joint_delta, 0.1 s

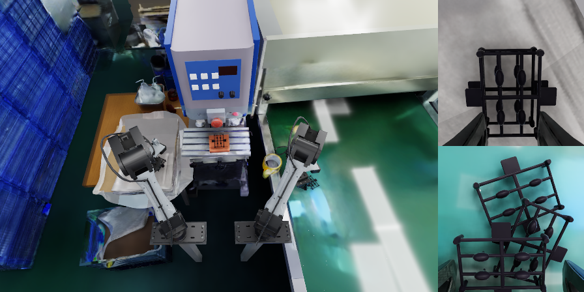R joints -30 139 65 -13 26 48, 274 -400 25, -18 -41 -90, -95 -16 26, 83. L joints 30 121 61 -23 11 58, 327 312 99, 19 -10 -98, -49 -87 0, 40. Camera -180 -4 1106, 52 1 -85, -1 -100 -1

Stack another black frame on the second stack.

R501500504501500500499 L501502507495500501493
